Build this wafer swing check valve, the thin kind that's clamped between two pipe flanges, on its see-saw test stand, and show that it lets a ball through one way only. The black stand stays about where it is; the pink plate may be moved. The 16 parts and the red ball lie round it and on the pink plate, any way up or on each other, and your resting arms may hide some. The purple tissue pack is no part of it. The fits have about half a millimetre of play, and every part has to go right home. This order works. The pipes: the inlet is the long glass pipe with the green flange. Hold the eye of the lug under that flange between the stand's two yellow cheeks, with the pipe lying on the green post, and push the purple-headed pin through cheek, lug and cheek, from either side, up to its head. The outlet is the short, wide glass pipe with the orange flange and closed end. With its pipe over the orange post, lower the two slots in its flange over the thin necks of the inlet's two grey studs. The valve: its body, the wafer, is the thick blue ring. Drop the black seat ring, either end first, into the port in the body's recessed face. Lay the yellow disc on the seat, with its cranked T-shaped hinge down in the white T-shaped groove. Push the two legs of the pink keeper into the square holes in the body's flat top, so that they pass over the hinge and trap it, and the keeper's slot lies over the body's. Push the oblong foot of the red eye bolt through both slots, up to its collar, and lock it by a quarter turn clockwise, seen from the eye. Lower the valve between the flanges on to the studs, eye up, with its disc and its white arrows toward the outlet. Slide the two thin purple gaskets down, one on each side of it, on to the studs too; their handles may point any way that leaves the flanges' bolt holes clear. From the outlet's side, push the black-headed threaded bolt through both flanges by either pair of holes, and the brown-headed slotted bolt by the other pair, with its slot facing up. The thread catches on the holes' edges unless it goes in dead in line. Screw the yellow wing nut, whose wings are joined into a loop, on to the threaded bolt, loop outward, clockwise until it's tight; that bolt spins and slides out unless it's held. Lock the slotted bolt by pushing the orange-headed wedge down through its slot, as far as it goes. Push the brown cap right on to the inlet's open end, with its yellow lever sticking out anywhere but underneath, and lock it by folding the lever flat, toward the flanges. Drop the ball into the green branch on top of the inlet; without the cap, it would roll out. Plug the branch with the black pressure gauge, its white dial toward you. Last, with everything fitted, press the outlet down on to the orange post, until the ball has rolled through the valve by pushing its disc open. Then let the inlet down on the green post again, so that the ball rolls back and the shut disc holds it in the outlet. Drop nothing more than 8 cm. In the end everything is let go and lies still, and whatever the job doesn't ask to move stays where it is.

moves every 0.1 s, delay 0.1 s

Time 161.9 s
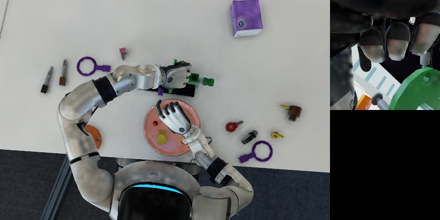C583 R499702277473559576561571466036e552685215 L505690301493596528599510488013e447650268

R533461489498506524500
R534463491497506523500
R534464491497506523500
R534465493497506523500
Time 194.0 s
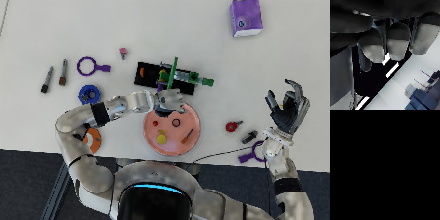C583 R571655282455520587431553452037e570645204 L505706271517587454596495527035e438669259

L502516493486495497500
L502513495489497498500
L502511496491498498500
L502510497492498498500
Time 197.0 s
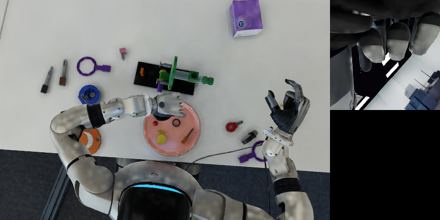C583 R571655282455520587431553452037e570645204 L504699270514594469598490514035e435665259

L499481515522508503494
L498482517522507503494
L498483519522507503494
L498485521523507503500
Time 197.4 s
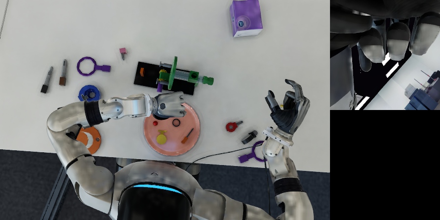C583 R571655282455520587431553452037e570645204 L504694274509599488600491503028e435661260

L500485523523507503494
L499486525523506504495
L498488527523505504500
L498489528523505504500
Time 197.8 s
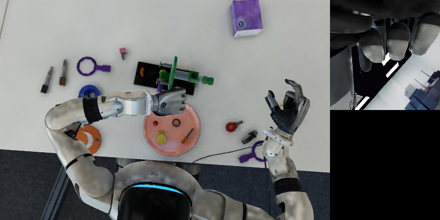C583 R571655282455520587431553452037e570645204 L504689280506599513600495491021e436657262

L498491530522504504500
L499493529520504504500
L499495524516502503500
L500497520512502503500
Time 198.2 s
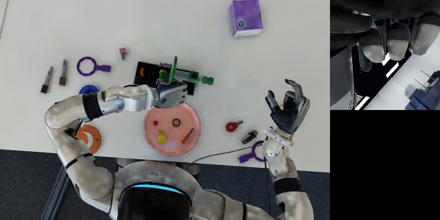C583 R571655282455520587431553452037e570645204 L504687288503594534599502485021e437655263

L500497518510501502500
L500497517509501502500e504503502
L499497515508500501500e503504501
L500496515508500501500
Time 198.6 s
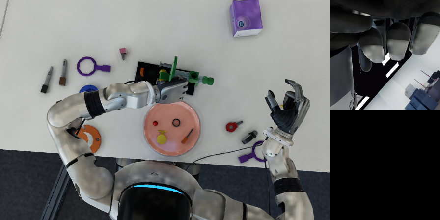C583 R571655282455520587431553452037e570645204 L504688293501590543598507482021e438655264

L500495515508500500500
L500496514508500501500
L500495513507500501500
L500496510505499500500
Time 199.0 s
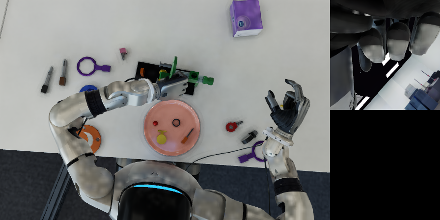C583 R571655282455520587431553452037e570645204 L504687296501587549598509482021e439656264

L499496507503499500500
L500496505
L499496505
L499496505
L499496505
L500496504
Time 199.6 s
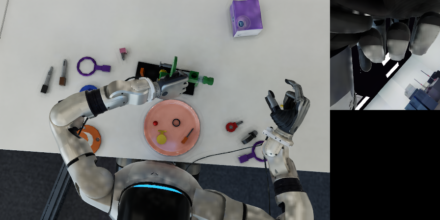C583 R571655282455520587431553452037e570645204 L504687297501587550598510482021e439655264

L500497503
L500498502
L500498502
hold
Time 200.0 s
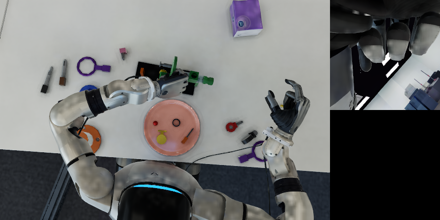C583 R571655282455520587431553452037e570645204 L504687298501586551598510482021e439655264

hold
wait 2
L500505502
L500508504
L500510505
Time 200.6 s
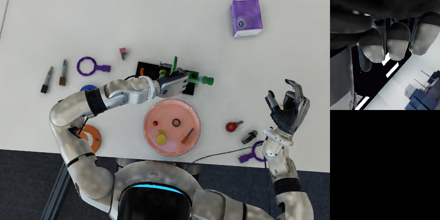C583 R571655282455520587431553452037e570645204 L504687299501586552598510483021e440655264

L500511503
L500511502
L500511502
L500511503
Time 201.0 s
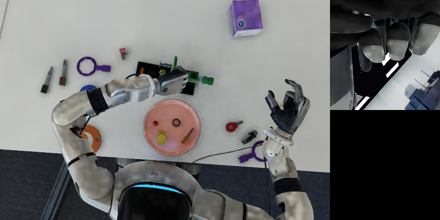C583 R571655282455520587431553452037e570645204 L504689300501585552598509483021e440657265

L500510502
L500508500
L500506499
L500504498499500501481
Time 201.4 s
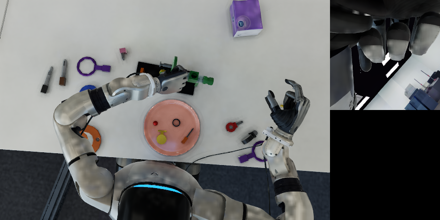C583 R571655282455520587431553452037e570645204 L504691302501585552598509483021e441657265

L500504498499500501481
L500503498499500501495
L500503498499500500495
L500503498499500500495
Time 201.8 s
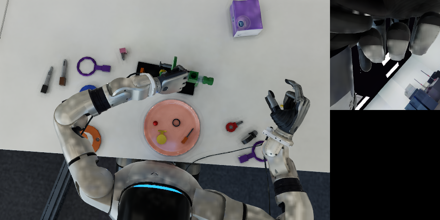C583 R571655282455520587431553452037e570645204 L504691302500585552598510483008e441657265

L500503498
L500503498
L500503498
L499503498
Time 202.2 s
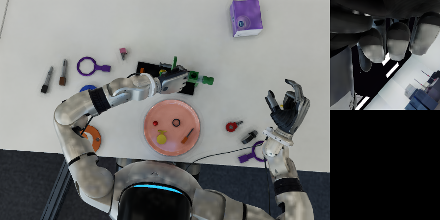C583 R571655282455520587431553452037e570645204 L504691302500585552598509484008e441658265

L499503498
L500502498
L500502499
L500502499
L500502499
L500502499
L500502499
L499502499
L500502499
L500501499
L500499499500501500495
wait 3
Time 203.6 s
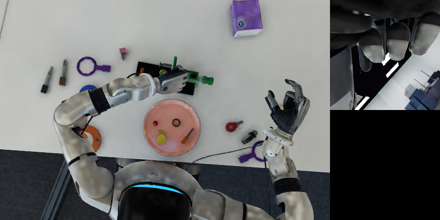C583 R571655282455520587431553452037e569645203 L504691302501585552598509484008e441658265

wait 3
R491499489498497496500
R482498477495494493500
R473487475498490492500
R469479479504486490500
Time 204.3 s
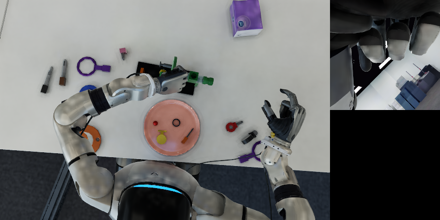C583 R569659276454530584433550445037e568642200 L504691301501585552598509483008e441658265

R466493480501483488500
R473504484498486491500
R473511484499485492500
R471516484498483493500
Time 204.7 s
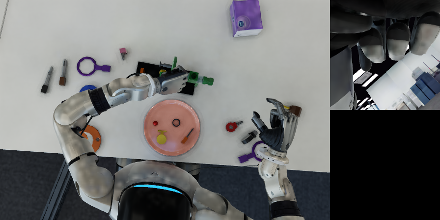C583 R560657270444535576448557436037e566643192 L504691301501585552598509483008e441658265

R478516486498487495500
R478519488498486495500
R475523488499484494500
R479520490499487496500
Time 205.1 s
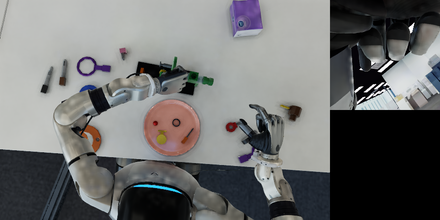C583 R551662267435540564465560428037e566644192 L504691301501585552598509483008e441657265

R478523489499487495500
R475526490500486494500
R478523492500488494500e503513506
R477528491499489493500e501519502
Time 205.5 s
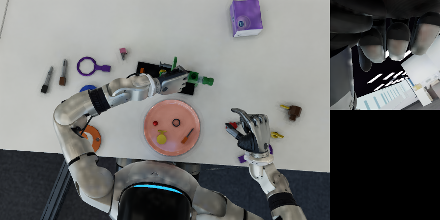C583 R542667265428544553484564425037e568646197 L504691301501585552598509483008e441657265

R474530492499489491500
R477527494499490491500
R475529494499491490500
R471529496501490487500
